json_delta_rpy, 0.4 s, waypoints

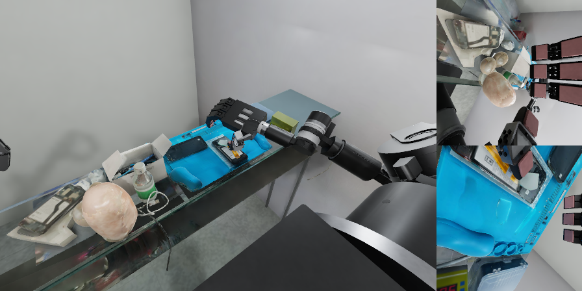R 616 -458 51, 40 71 -58, 87 -49 0, 100, tips -31 88 164, 22 193 214, 18 219 189, 19 239 159. L 588 174 282, -59 -78 19, -74 62 26, 40, tips -21 -99 156, -32 -139 155, -37 -159 131, -36 -177 103. Base. Head -36 41. Camera 96 -37 595, 61 -43 -66, -58 -82 0

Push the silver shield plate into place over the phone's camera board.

{"right": {"position": {"x": 4.0, "y": 1.1, "z": 0.7}, "rotation": {"roll": 0.1, "pitch": 0.0, "yaw": 0.0}, "thumb": {"thumb_x": -0.1, "thumb_y": 0.0, "thumb_z": -0.1}, "index": {"index_x": 0.3, "index_y": 0.3, "index_z": 0.3}, "middle": {"middle_x": 0.3, "middle_y": 0.2, "middle_z": 0.2}, "ring": {"ring_x": 0.2, "ring_y": 0.3, "ring_z": 0.2}}, "left": {"position": {"x": -0.1, "y": 0.0, "z": 0.0}, "grip": 0.32, "thumb": {"thumb_x": 0.7, "thumb_y": -0.2, "thumb_z": 0.1}, "index": {"index_x": -0.1, "index_y": -0.1, "index_z": 0.1}, "middle": {"middle_x": 0.3, "middle_y": -0.8, "middle_z": 0.6}, "ring": {"ring_x": 0.0, "ring_y": 0.1, "ring_z": -0.1}}, "head": {"pan": -0.1, "tilt": 0.0}}
